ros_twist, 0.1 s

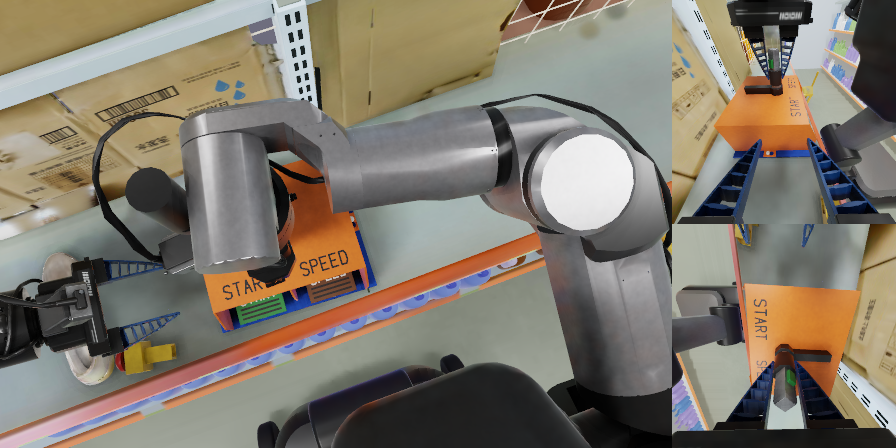R 335 52 161, 0 0 -100, 100 4 0, 28. L 322 214 127, -3 -94 -34, -100 3 0, 61. Camera 205 11 846, 18 -6 -98, -33 -94 0

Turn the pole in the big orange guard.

right_twist: {linear: {x: 0.001, y: -0.001, z: -0.003}, angular: {x: 0.01, y: 0.00, z: -1.94}}
right_gripper: {position: 0.000}
left_twist: {linear: {x: 0.000, y: 0.000, z: 0.000}, angular: {x: 0.00, y: 0.00, z: 0.00}}
left_gripper: {position: 0.062}
